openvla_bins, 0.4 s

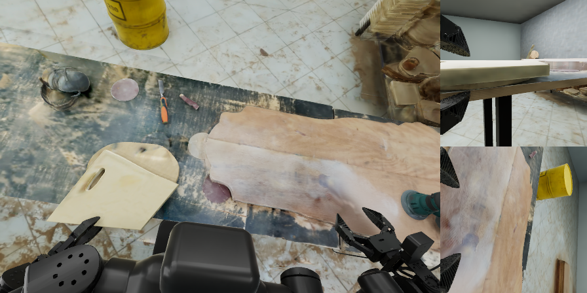R 419 203 695, -23 -57 79, 97 -15 17, 95. L -430 259 753, 58 -67 46, -16 46 87, 56. Camera 869, 10 -35 -93

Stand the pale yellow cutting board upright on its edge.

128 128 128 128 128 128 255 128 128 128 128 128 128 154
